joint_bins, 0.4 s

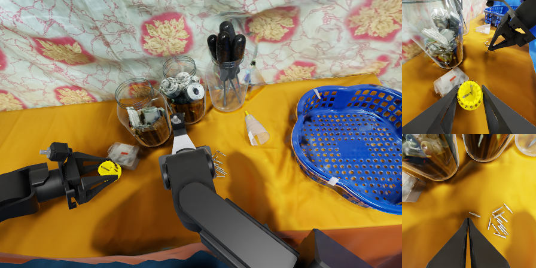R joints -42 4 63 -74 -41 -37 61, 514 49 37, 44 22 -87, 33 -94 -7, 2. L joints 23 -40 -29 75 39 -41 -18, 482 222 59, 53 -70 -47, -79 -61 1, 45. Camera 309 -53 488, 54 14 -83, 11 -99 -10

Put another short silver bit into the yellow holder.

131 135 125 118 113 179 96 0 128 128 128 128 128 128 128 85
